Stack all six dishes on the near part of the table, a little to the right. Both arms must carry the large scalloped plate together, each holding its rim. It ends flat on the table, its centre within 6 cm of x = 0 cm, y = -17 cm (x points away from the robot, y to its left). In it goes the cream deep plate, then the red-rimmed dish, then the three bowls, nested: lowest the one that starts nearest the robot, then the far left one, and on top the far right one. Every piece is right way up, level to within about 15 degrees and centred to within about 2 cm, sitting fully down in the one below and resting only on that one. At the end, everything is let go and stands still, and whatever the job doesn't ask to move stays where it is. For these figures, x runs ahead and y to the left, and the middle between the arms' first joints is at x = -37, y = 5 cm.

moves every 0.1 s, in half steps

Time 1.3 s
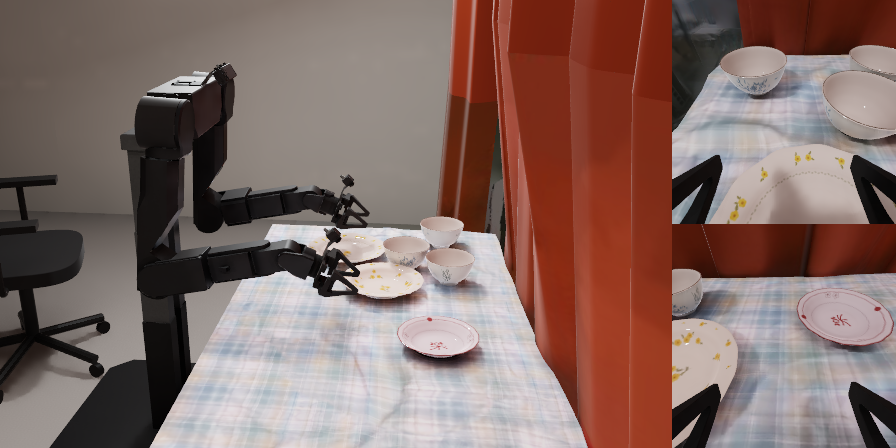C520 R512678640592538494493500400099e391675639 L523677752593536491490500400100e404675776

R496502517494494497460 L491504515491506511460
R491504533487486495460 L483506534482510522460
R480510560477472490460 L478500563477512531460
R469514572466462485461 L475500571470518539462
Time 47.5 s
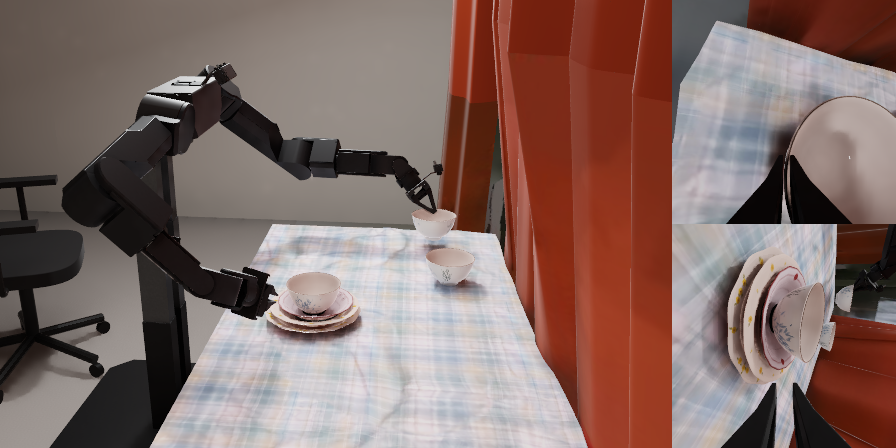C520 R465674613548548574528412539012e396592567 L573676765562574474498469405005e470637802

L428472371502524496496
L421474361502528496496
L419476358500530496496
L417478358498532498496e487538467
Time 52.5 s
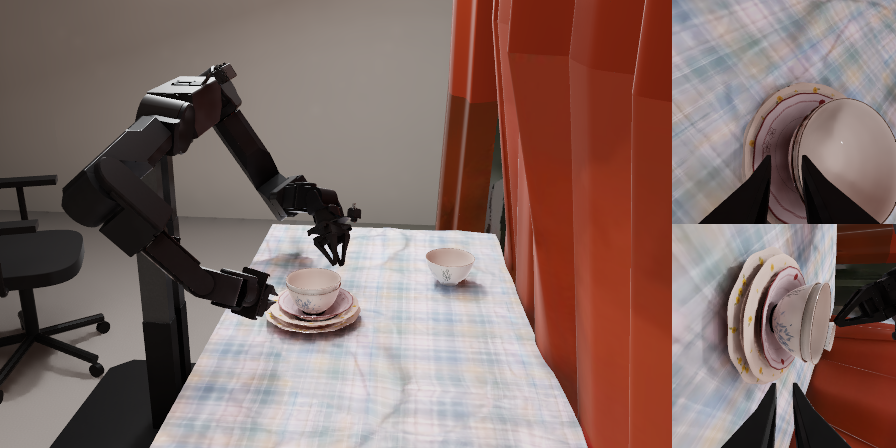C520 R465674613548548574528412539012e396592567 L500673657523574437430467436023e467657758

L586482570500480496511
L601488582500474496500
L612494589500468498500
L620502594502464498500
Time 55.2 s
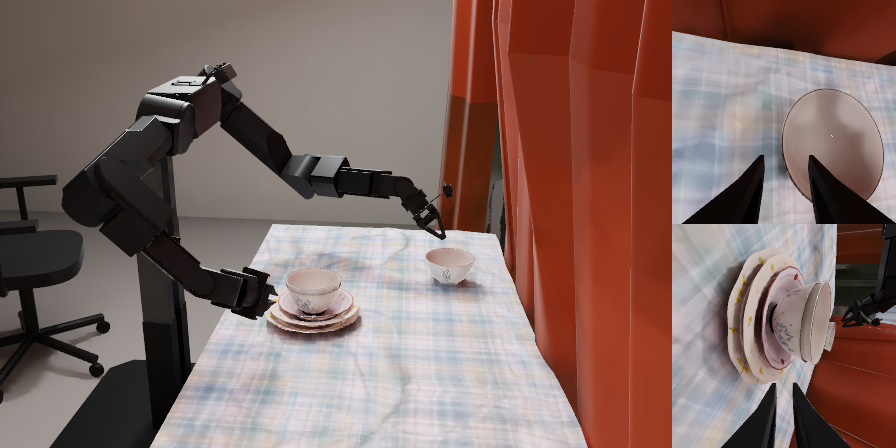C520 R465674613548548574528412539012e396592567 L574677713562572470487471405034e480642770

L528550483
L521548486
L515542492501498506500
L510532495
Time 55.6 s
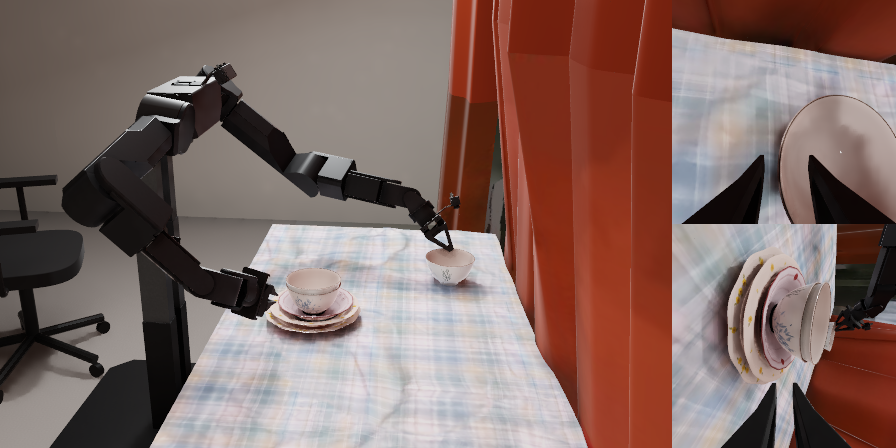C520 R465674613548548574528412539012e396592567 L579685710561573469487471405034e484638763

L508526497
L502514496
L498508496
L497502494
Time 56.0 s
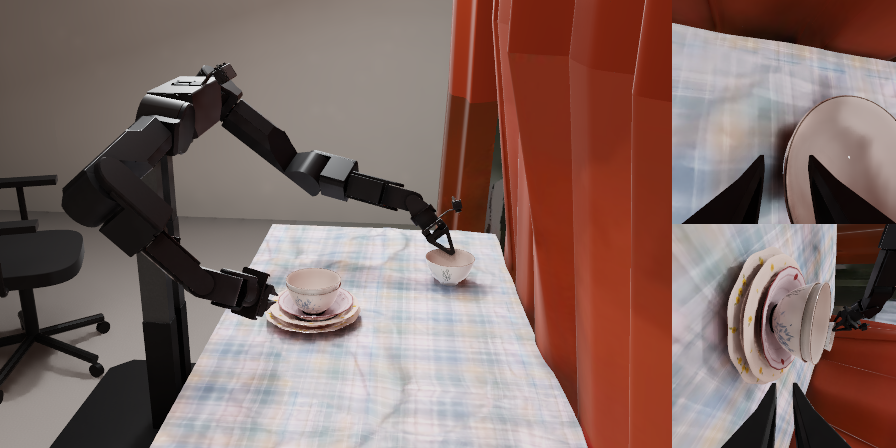C520 R465674613548548574528412539012e396592567 L580687710561573470488471405034e485637762

L497502494
L497502494
L497502494
L497502494500500500467
L500500498500500500467
L498502498500500500482
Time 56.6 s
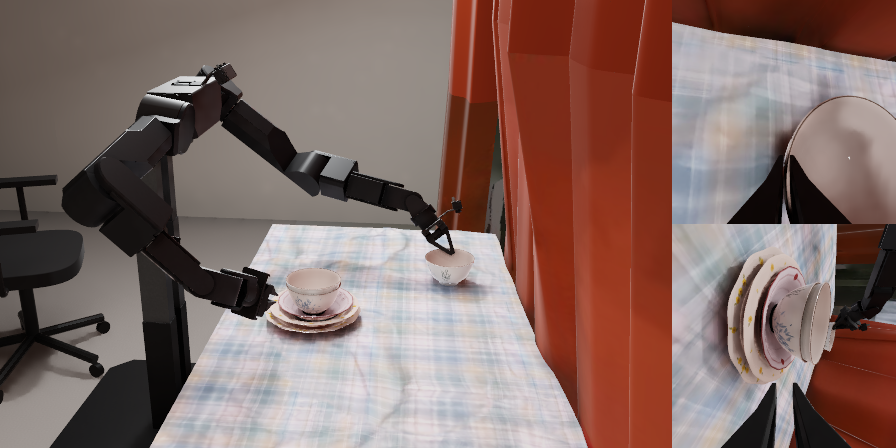C520 R465674613548548574528412539012e396592567 L580687710561573470488471405005e485637761

hold
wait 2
L500496498
L500492498
L500476498
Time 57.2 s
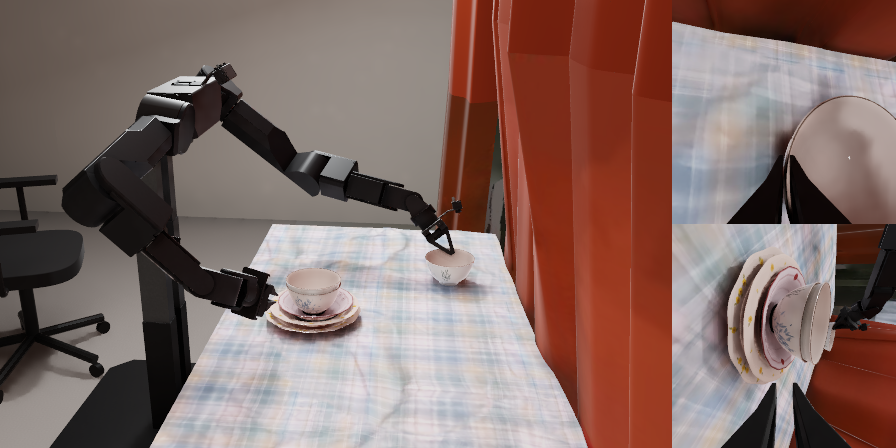C520 R465674613548548574528412539012e396592567 L580687710560574470489471405005e485637761

L500460498
L504442498
L506438495
L507458505
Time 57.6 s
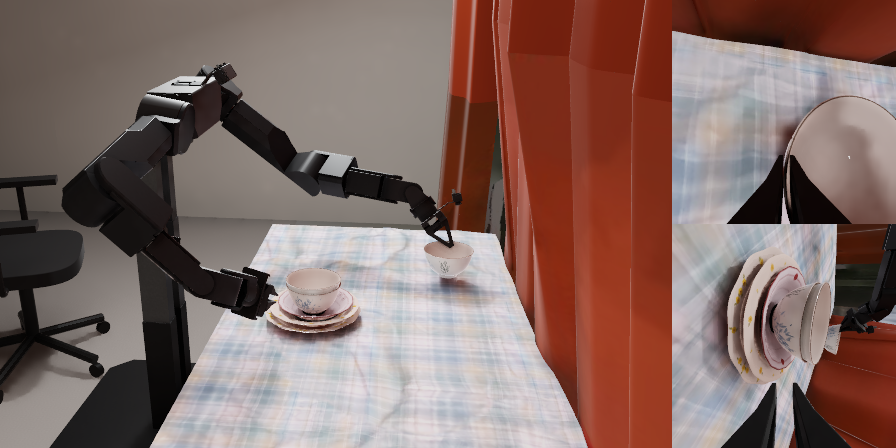C520 R465674613548548574528412539012e396592567 L579680707559574468488469406005e485637762

L509474509
L509484509
L507484507
L507484507
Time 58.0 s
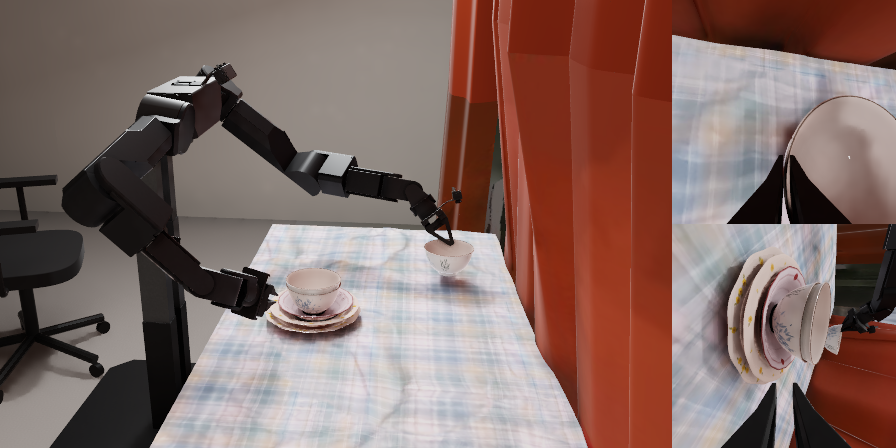C520 R465674613548548574528412539012e396592567 L579679707559574468488469406005e485637762

L507484507
L507488505
L504492502
L504492500
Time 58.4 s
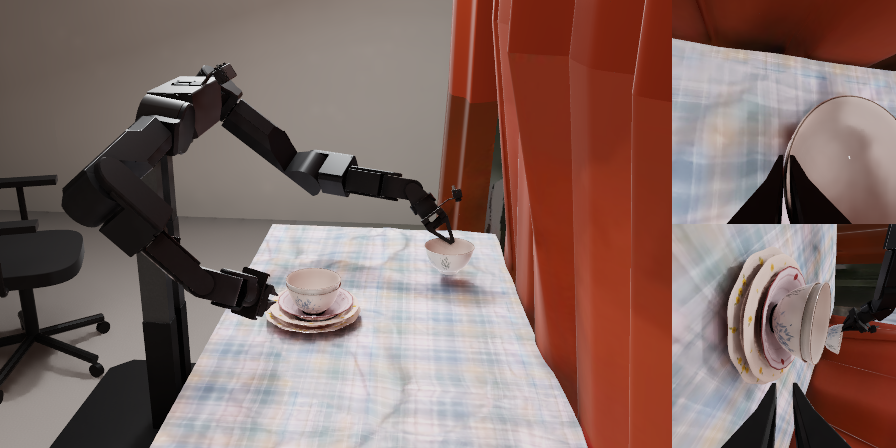C520 R465674613548548574528412539012e396592567 L579679708560574469488470406005e485637763

L504492500
L504494500
hold
hold
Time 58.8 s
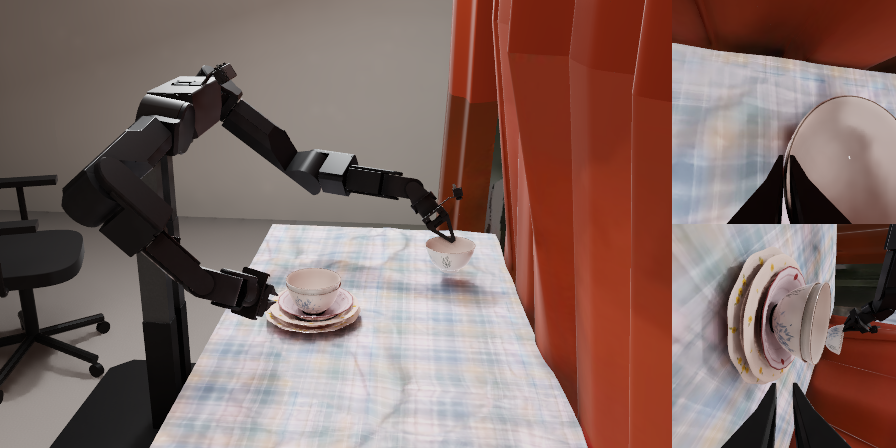C520 R465674613548548574528412539012e396592567 L580677708560573469488470406005e485637763

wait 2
L485496491500502502497
L472488481500504502496
L446480459498512498497
L422484442498516500496
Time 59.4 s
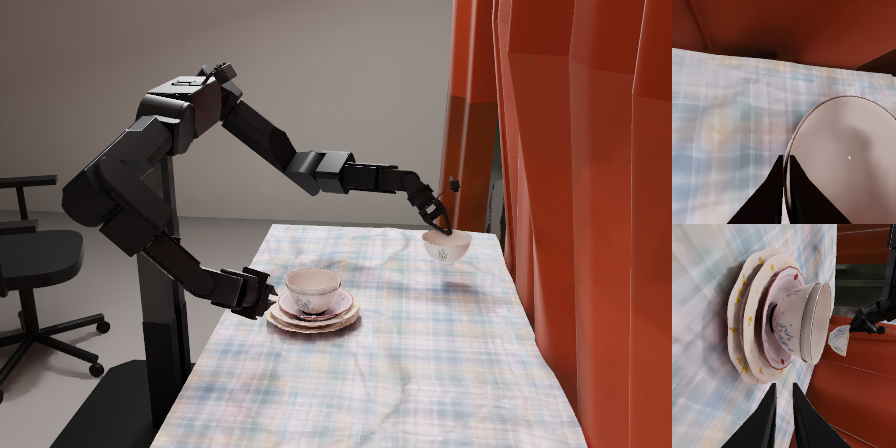C520 R465674613548548574528412539012e396592567 L575671705560573467485470406005e483639764

L394488425498524502496
L385476415496530500497
L382466412496532498496
L380468414496534498496
